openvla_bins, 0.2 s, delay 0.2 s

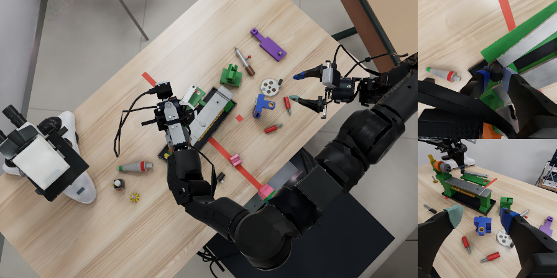R 238 -143 1252, -96 -7 26, 14 -96 25, 53. L -108 -57 1317, -6 6 100, 96 -26 7, 16. Camera 1402, 0 -23 -97

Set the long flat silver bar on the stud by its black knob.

128 128 128 128 128 128 136 127 130 131 128 128 128 0
